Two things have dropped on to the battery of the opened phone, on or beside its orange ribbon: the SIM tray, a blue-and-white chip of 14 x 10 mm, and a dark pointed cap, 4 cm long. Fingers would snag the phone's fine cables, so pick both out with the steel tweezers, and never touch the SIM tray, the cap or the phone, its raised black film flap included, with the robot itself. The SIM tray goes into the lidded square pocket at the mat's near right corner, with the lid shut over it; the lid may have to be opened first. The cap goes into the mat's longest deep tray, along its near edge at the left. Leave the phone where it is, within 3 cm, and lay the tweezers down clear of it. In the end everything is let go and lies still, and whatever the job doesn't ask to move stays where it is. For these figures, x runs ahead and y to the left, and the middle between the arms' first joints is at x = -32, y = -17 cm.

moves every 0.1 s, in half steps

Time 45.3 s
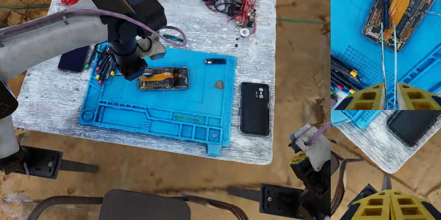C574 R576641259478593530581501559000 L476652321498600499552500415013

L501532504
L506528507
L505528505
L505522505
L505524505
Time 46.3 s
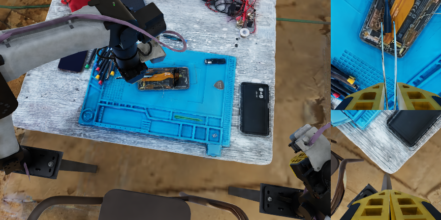C574 R576641259478593530581501559000 L477656321499600499552500415013

L502514502
L500514502
L500514502
L500510500
L500506500
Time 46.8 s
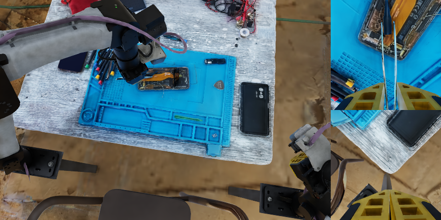C574 R576641259478593530581501559000 L477658321498600499552500415013

hold
hold
hold
L500498500500500500495
L500498500500500500495
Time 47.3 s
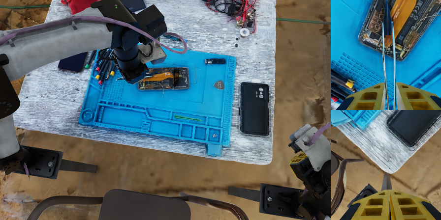C574 R576641259478593530581501559000 L477658321498600499552500415010

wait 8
L500490500
L500482500
L497460495
L494440491
L480438468
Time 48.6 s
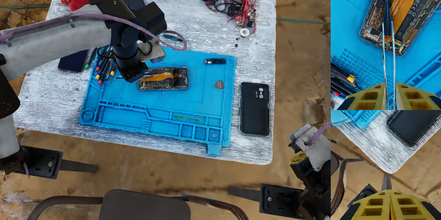C574 R576641259478593530581501559000 L476655321497600498552500415010

L467438444502502498500
L455438426
L452446416503502495500
L453460418
L453472420503500495500
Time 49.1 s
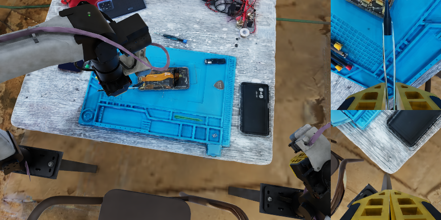C574 R576641259478593530581501559000 L466648307496600498549500413010

L471480445503498495500
L476484448505498493500
L474490447505498493500
L466494438503498495500
L474488448505498493500
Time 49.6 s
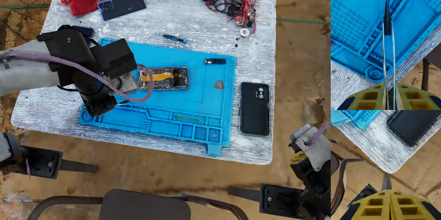C574 R576641259478593530581501559000 L458648295494600497547500412010

L483492461504496491500
L489498470504494491500
L490502474505494493500
L495500477505496493500
L498498480504496491500
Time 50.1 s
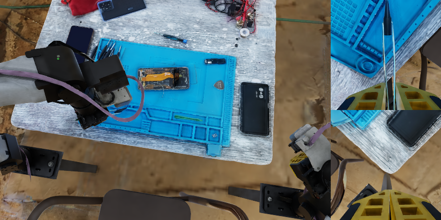C574 R576641259478593530581501559000 L455650289495600498547501412010

L498496484504496491500
L496496484504496491500
L496496484503496493500
L496496484503496493500
L500494490503496493500
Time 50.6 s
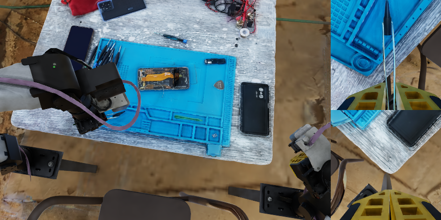C574 R576641259478593530581501559000 L453651287495600498547501412010

L502492491503498493500
L503490495503498493500
L505490495503498493500
L503490495503498493500
L503490495503498493500
L503492497503498493500
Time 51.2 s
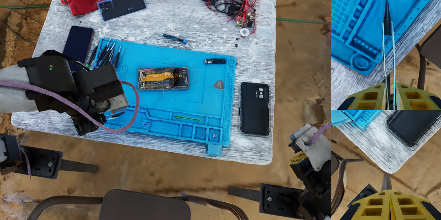C574 R576641259478593530581501559000 L453650286497600499548500412010

L502496498
hold
hold
hold
hold
L500514500
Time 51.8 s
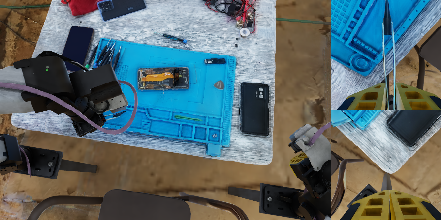C574 R576641259478593530581501559000 L454650286498600499548500412010

L500526502
L500524502
L505522503
L507522505
L505522503
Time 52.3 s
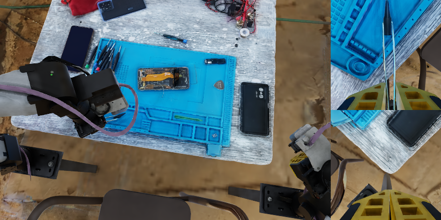C574 R576641259478593530581501559000 L453654286499600500548500412010

L503524503
L503524503
L503522503
L503522503
L503524503
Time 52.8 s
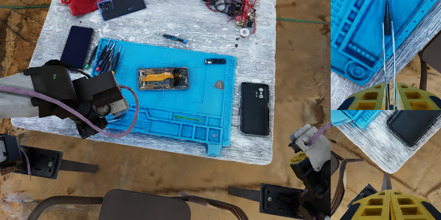C574 R576641259478593530581501559000 L453657286500600500548500412010

L500522502
L500518502
L502512502
L500510502
L500510502
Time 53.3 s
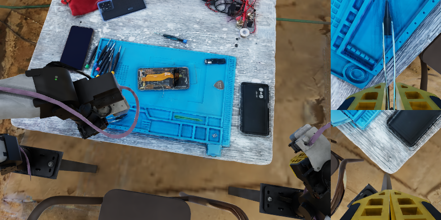C574 R576641259478593530581501559000 L454658286500600500548500412010

L498510502
L500508502
hold
hold
hold
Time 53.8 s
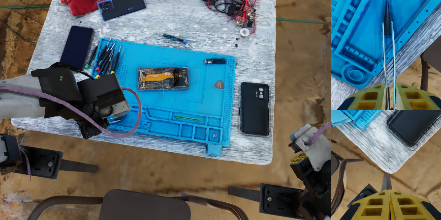C574 R576641259478593530581501559000 L453659286498600499548500412010

hold
L502498500500500500504
hold
hold
hold
hold
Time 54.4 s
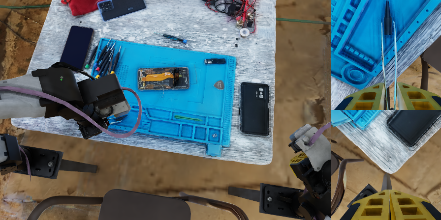C574 R576641259478593530581501559000 L453659286498600499548500412013

hold
hold
hold
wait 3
R477504497504514501500 L498492500
R454508496511528504500 L498484500
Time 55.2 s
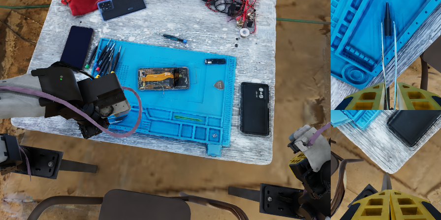C574 R574641257477593530579500561000 L454659286498600499548500412013

R438512498515542505500 L495464503502500498500
R443514511518566506500 L489450505
R450512524520576508500 L463446517507500486500
R451508528523576511500 L439448528513500477500
R463502527523564513500 L434462527515502476500
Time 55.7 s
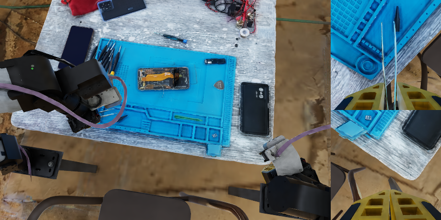C574 R561645255486591539590496543000 L449650290507600504551500414013

R462500523523558513500 L430486528515504476500
R457496518523552513500 L432506534515508476500
R456494516521544512500 L440514534514506478500
R450492513523544513500 L447510539519510473500
R448492514524544515500 L452512542522512468500
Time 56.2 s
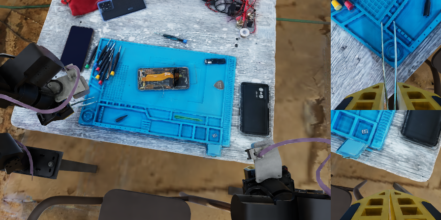C574 R553648255497587549598493519000 L434650296520597511554499416013

R453488511522538514500 L457514538520512471500
R449498511523538513500 L458516540522514468500
R444504508523540511500 L461518544523518466500
R448508508522534507500 L466518540522518468500
R444516506520532508500 L468518542525522468500
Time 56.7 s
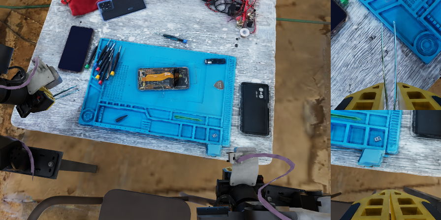C574 R541651254505583556600496497000 L420655304534592520558496418013

R442522507520530508500 L471516545529524465500
R446520508520526508500 L472518541527522467500
R467510507515518505500 L474526541528522471500
R490496508513510505500 L480532539531524473500
R500486510511504502500 L485530534527520475500
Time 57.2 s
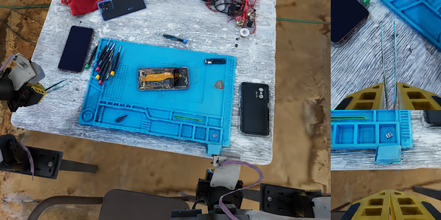C574 R533656254509580559599500485000 L410662311549583526556493417013

R502488510512502499500 L490532529527518482500
R504488509510500498500 L498528527526516486500
R504488509510500498500 L499530521522512489500
R504490507507500496500 L500528516519508492500
R505492505505500497500 L505524511517508494500
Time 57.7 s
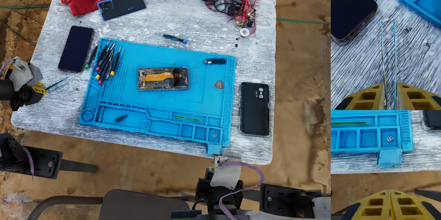C574 R532655255509578561599501484000 L408669314555578529551495414013

R507494503 L506520509513506495500
R507500503 L507514505511504493500
R504500501 L507512503509504494500
L508514500509502494500
L508518498507502494500
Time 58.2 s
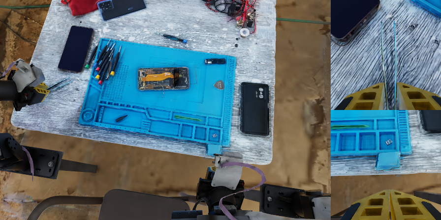C574 R533654255510577562599500484000 L408672315556577530550498413013

L509518496505502495500
L508512498505502495500
L508506498507502494500
L508502498505502495500
L509502494505502493500
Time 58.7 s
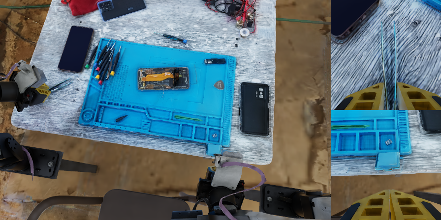C574 R533654255510577562599500484000 L407674316556577531550499413013

L509502494503502493500
L509500494503502493500
L509500494503502495500
L507500496
hold
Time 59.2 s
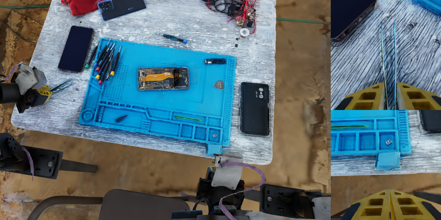C574 R533654255510577562599500484000 L409674315558575531549498413013

hold
hold
hold
R501530504492500500500 L500498500500500500519
R500558508486500501500 L500498500500500500519
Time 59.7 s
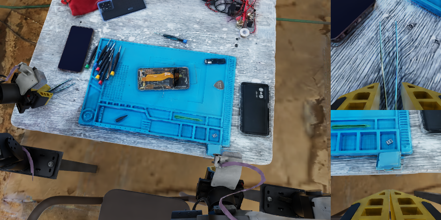C574 R533656256509578562599501484000 L409674315558575531549498413026

R503584512478500503500 L500498500500500500510
R503598512474498502500
R496574519477498505500 L493476497
R490548527483496508500 L488454494
R489518531490494508500 L477430491
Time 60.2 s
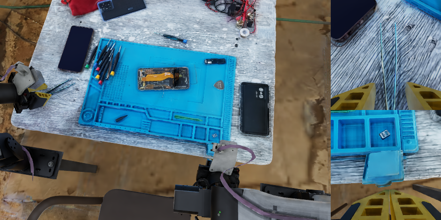C574 R535668261511584553598498481000 L407670315558575533550500413031

R493500530493494506500 L473416488
R497494523495494503500 L479432480
R500484527495494505500 L483436469491504496500
R498478529495494505500 L481432463491506496500
R499476531497496507500 L478428466493504495500
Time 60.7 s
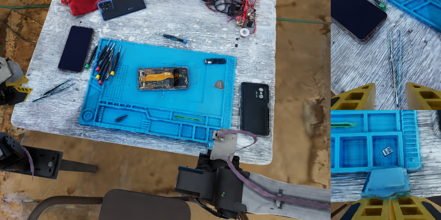C574 R536667268512585552598497482000 L400656314556575535551502414031

R499476541485496507500 L490448474495506497500
R497476552474496510500 L505474476493506495500
R494488557466496514500 L512492481493506495500
R491502549468492513500 L506492490495504497500
R487508523474488512500 L503494495
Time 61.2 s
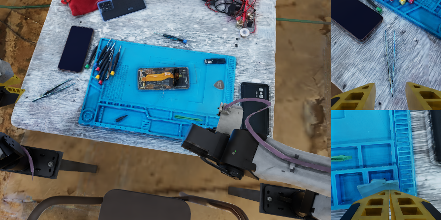C574 R540665279512591539598497478000 L400652311558575533549500413031

R481516515474486512500 L502494498
R480522513474488512500 L500494500
R478520513478492511500 L500496502
R482520510484494512500
R478516503488492511500
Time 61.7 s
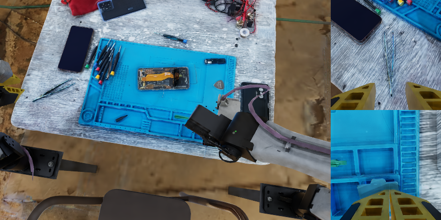C574 R540669282509596527598495482000 L400651311558575532549500413031

R480516502492494512500
R482518502494496510500
R484520502496496509500
R488522501495498507500
R490518500497498507500
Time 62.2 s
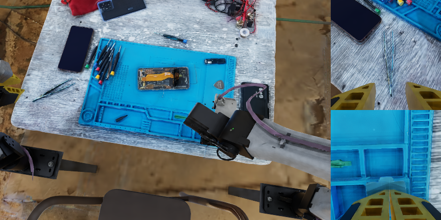C574 R538671282507597525599497484000 L400652311558575532549499413031

R493516497497498505500
R495514497497498505500
R495514497497498505500
R495514497497498505500
R495514497497498505500
R495512497497498505500
R495512497497500505500
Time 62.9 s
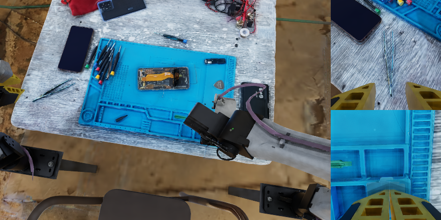C574 R538671282507597525599497484000 L400652311558575532549499413031

R495512497497500505500
R495512497497500505500
R495512497497500505500
R495512497497500505500
R495512497497500505500
R495484495497500505525
R494454491497500505525
R486422476501500506518
R474392465507498511500
R477370444510500510500
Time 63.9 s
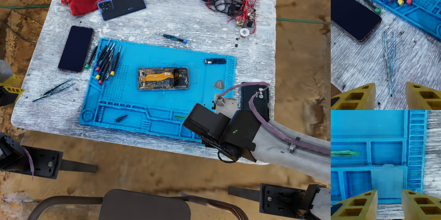C574 R536663279505597525599498486024 L400652311558575532549499413031

R490368430511504504500
R505408450508508498500
R517448476505510495500
R525476494503510495500
R519482502505508497500
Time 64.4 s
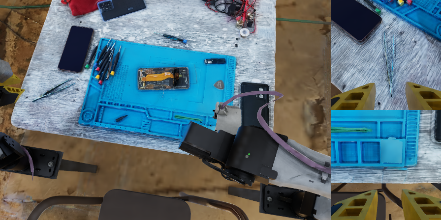C574 R534651271504596527599499487024 L400652311558575532549499413031

R512480506506506501500
R510480506506506501500
R508482506507504503500
R503484505505504503500
R499488504
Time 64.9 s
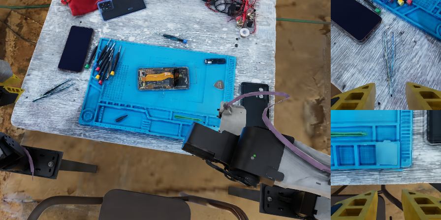C574 R535649271505596529599499485024 L400652311558575532549499413031

R497494503
R496498501
hold
hold
hold
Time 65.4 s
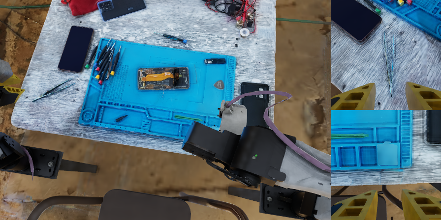C574 R535649271505595529599500484024 L400652311558575532549499413031

hold
hold
hold
hold
hold
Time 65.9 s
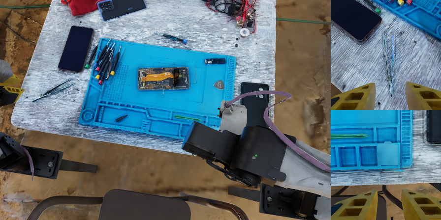C574 R535649271505595529599500484024 L400652311558575532549499413031

hold
hold
hold
hold
hold
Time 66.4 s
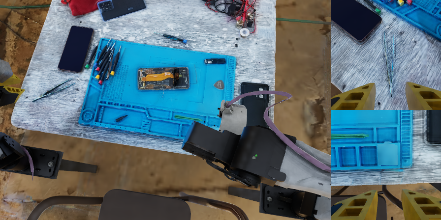C574 R535649271505595529599500484024 L400652311558575532549499413031

done
